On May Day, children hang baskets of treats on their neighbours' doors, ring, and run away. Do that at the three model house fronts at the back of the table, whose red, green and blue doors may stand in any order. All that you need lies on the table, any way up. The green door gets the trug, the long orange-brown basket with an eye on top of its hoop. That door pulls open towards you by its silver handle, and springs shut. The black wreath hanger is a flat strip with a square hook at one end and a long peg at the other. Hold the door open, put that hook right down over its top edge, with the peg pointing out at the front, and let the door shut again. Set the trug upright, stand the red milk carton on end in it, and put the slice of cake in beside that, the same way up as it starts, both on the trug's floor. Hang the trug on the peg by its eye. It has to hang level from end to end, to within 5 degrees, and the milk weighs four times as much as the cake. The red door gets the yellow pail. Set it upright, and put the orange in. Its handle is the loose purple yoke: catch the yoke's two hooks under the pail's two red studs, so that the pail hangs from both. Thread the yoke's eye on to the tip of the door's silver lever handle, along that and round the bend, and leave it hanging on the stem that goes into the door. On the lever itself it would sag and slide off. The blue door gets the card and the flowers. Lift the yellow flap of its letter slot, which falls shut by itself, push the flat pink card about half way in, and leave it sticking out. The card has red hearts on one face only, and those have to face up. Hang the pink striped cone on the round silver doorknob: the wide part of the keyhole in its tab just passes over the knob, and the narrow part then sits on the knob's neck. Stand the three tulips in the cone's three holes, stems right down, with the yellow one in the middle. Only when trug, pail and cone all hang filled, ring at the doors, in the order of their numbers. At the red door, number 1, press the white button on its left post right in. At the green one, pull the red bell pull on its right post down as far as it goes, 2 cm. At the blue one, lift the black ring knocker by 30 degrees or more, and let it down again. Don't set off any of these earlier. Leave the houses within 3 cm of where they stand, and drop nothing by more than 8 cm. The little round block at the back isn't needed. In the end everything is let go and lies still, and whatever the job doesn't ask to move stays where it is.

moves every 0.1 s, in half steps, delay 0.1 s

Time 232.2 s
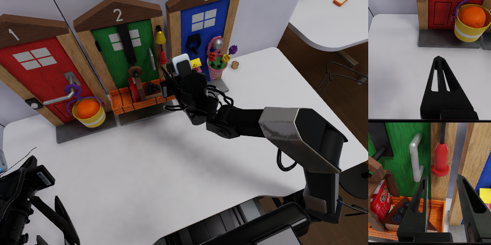C561 R486611359455508589589500545030 L413613287469546583593500536000

L529446439494498500500
L521454454500498500500
L509470473
L501478487
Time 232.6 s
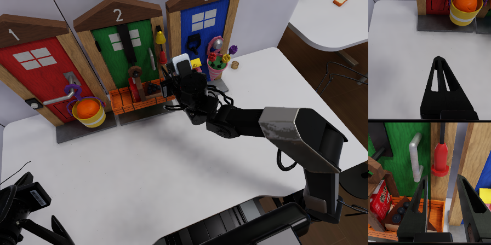C561 R486611359455508589589499545030 L419607277470553579593500536000

L496484494
L496486494
L496486494
L496486494
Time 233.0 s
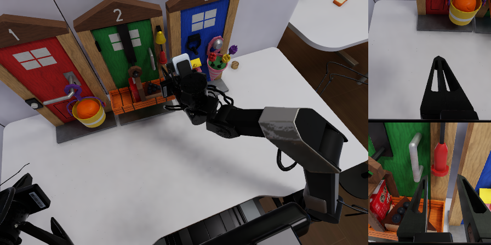C561 R486611359455508589589499545030 L419606277470553579593500536000

L497490497
L496492498
L498496499
hold
